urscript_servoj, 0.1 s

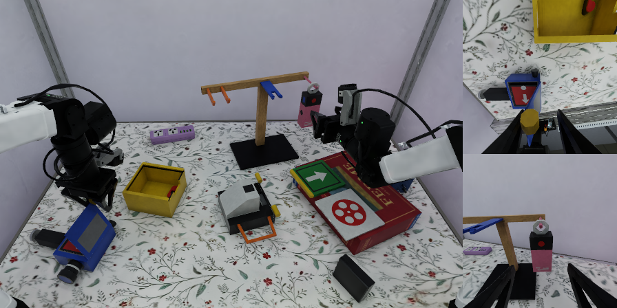R joints 17 110 56 54 0 1, 520 -242 206, 96 29 0, 29 -96 -1, 73. L joints -18 91 76 -76 0 -5, 259 313 132, -2 1 -100, -23 -97 0, 49. Camera -166 0 647, 76 2 -65, 1 -100 -1
servoj([0.2938, 1.9183, 0.9730, 0.9432, -0.0018, 0.0166]) # right
rq_move(56) # right
servoj([-0.3163, 1.5967, 1.3245, -1.3233, 0.0065, -0.0912]) # left
rq_move(122) # left

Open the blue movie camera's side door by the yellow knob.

rq_move(55) # right
servoj([-0.4038, 1.5848, 1.3084, -1.3092, 0.0145, -0.2215]) # left
rq_move(119) # left
